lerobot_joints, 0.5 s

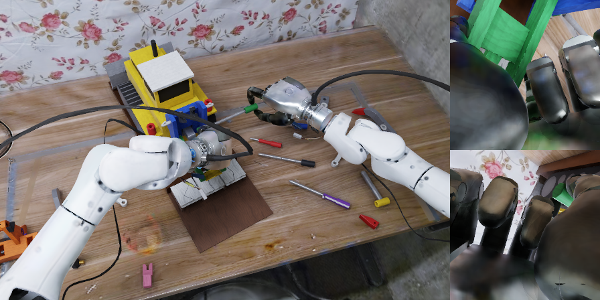R joints -37 -47 -35 -82 -49 9 -16, 670 -171 126, 43 62 -66, -75 -16 -64, 14, tips 54 -142 239, 54 -166 239, 48 -134 149, 70 -130 139, 78 -143 115. L joints 17 33 48 -103 96 -53 -20, 563 -2 123, 60 14 -79, 22 -98 -1, 66, tips -33 120 243, -35 198 243, -7 147 143, 14 148 139, 24 161 123. Camera 64 92 893, 54 -16 -83, -29 -96 0
{"right_j1.pos": -37.0, "right_j2.pos": -47.5, "right_j3.pos": -35.1, "right_j4.pos": -82.3, "right_j5.pos": -49.4, "right_j6.pos": 9.1, "right_j7.pos": -16.3, "right_grip.pos": 14, "right_thumb_x.pos": 53.9, "right_thumb_y.pos": -142.4, "right_thumb_z.pos": 238.6, "right_index_x.pos": 53.9, "right_index_y.pos": -166.4, "right_index_z.pos": 239.1, "right_middle_x.pos": 48.3, "right_middle_y.pos": -134.0, "right_middle_z.pos": 149.1, "right_ring_x.pos": 70.2, "right_ring_y.pos": -130.1, "right_ring_z.pos": 139.0, "right_little_x.pos": 78.3, "right_little_y.pos": -142.9, "right_little_z.pos": 115.4, "left_j1.pos": 16.6, "left_j2.pos": 33.4, "left_j3.pos": 48.4, "left_j4.pos": -102.8, "left_j5.pos": 95.6, "left_j6.pos": -52.7, "left_j7.pos": -20.3, "left_grip.pos": 69, "left_thumb_x.pos": -33.3, "left_thumb_y.pos": 120.2, "left_thumb_z.pos": 243.0, "left_index_x.pos": -34.5, "left_index_y.pos": 197.6, "left_index_z.pos": 243.5, "left_middle_x.pos": -6.8, "left_middle_y.pos": 147.5, "left_middle_z.pos": 142.6, "left_ring_x.pos": 13.8, "left_ring_y.pos": 148.2, "left_ring_z.pos": 139.1, "left_little_x.pos": 24.2, "left_little_y.pos": 161.2, "left_little_z.pos": 122.7}

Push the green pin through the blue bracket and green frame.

{"right_j1.pos": -36.7, "right_j2.pos": -46.9, "right_j3.pos": -35.8, "right_j4.pos": -82.4, "right_j5.pos": -49.8, "right_j6.pos": 9.7, "right_j7.pos": -16.4, "right_grip.pos": 0, "right_thumb_x.pos": 53.9, "right_thumb_y.pos": -142.3, "right_thumb_z.pos": 238.7, "right_index_x.pos": 53.9, "right_index_y.pos": -166.4, "right_index_z.pos": 239.1, "right_middle_x.pos": 48.3, "right_middle_y.pos": -134.0, "right_middle_z.pos": 149.1, "right_ring_x.pos": 70.2, "right_ring_y.pos": -130.1, "right_ring_z.pos": 139.0, "right_little_x.pos": 78.3, "right_little_y.pos": -142.9, "right_little_z.pos": 115.4, "left_j1.pos": 16.6, "left_j2.pos": 33.4, "left_j3.pos": 48.4, "left_j4.pos": -102.8, "left_j5.pos": 95.6, "left_j6.pos": -52.7, "left_j7.pos": -20.3, "left_grip.pos": 24, "left_thumb_x.pos": -33.2, "left_thumb_y.pos": 120.2, "left_thumb_z.pos": 243.0, "left_index_x.pos": -34.6, "left_index_y.pos": 197.8, "left_index_z.pos": 243.5, "left_middle_x.pos": -6.8, "left_middle_y.pos": 147.5, "left_middle_z.pos": 142.6, "left_ring_x.pos": 13.8, "left_ring_y.pos": 148.2, "left_ring_z.pos": 139.1, "left_little_x.pos": 24.2, "left_little_y.pos": 161.2, "left_little_z.pos": 122.7}
